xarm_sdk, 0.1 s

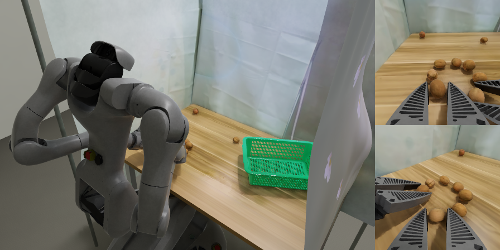R 345 87 21, 53 54 -65, 71 -70 0, 47. L 363 169 23, 82 -3 -58, -4 -100 0, 45. Camera -465 -681 951, 63 53 -56, 64 -77 0
right.set_servo_cartesian([345.4, 86.5, 20.6, -179.8, -49.4, 45.4])
right.set_gripper_position(330)
left.set_servo_cartesian([363.4, 169.3, 23.0, -179.9, -54.8, -2.1])
left.set_gripper_position(318)

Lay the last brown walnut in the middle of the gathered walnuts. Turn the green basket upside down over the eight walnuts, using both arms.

right.set_servo_cartesian([345.2, 86.2, 20.7, -179.8, -49.4, 45.4])
right.set_gripper_position(345)
left.set_servo_cartesian([362.4, 169.0, 22.2, -179.9, -54.8, -2.2])
left.set_gripper_position(334)
